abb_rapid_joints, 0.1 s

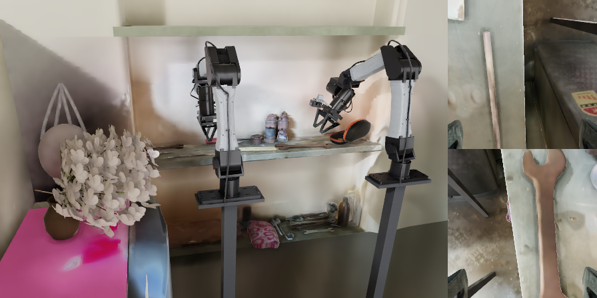R joints 9 99 70 -50 -34 -70, 328 -163 101, 8 58 -81, 99 -13 0, 80. L joints 2 103 83 -71 3 93, 328 315 101, -1 -4 -100, -100 2 1, 80. Camera -956 554 531, 91 -21 -35, -23 -97 1
T_ROB_R: MoveAbsJ [8.6,99.0,70.0,-49.7,-34.5,-70.0], vmax, fine, tool0;
T_ROB_R: g_MoveTo 79.6;
T_ROB_L: MoveAbsJ [2.4,103.2,83.2,-70.7,2.6,93.5], vmax, fine, tool0;
T_ROB_L: g_MoveTo 80.2;

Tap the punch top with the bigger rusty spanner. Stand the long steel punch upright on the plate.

T_ROB_R: MoveAbsJ [9.1,98.0,70.3,-50.9,-33.8,-69.6], vmax, fine, tool0;
T_ROB_R: g_MoveTo 80.1;
T_ROB_L: MoveAbsJ [2.5,102.9,84.2,-71.7,2.8,93.4], vmax, fine, tool0;
T_ROB_L: g_MoveTo 80.0;
